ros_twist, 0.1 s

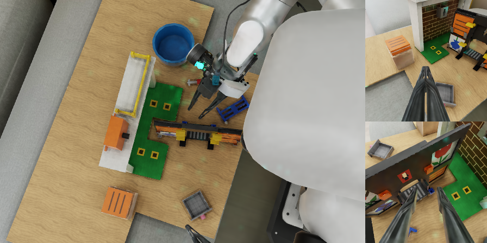R 234 -50 128, 30 76 -58, 94 -35 3, 25. L 166 181 153, 84 -47 -26, -49 -87 0, 0. Camera 202 130 955, 6 -17 -98, -94 -34 0

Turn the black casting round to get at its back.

right_twist: {linear: {x: -0.012, y: 0.001, z: 0.057}, angular: {x: -0.08, y: 0.00, z: -0.65}}
right_gripper: {position: 0.026}
left_twist: {linear: {x: 0.000, y: 0.000, z: 0.000}, angular: {x: 0.00, y: 0.00, z: 0.00}}
left_gripper: {position: 0.000}
